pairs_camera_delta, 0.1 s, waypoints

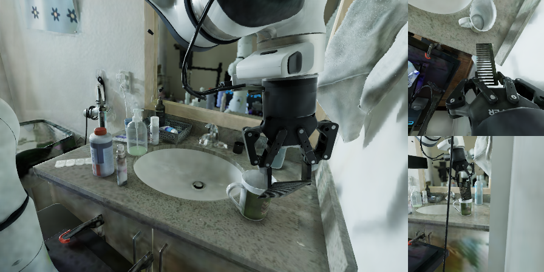R 139 74 352, 9 95 29, 100 -8 -5, 59. Camera 409, 10 -92 -39

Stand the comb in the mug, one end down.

position x=-22 y=-94 z=+67 rotation rx=-19.5 ry=-12.4 rz=-1.6 grip=-39
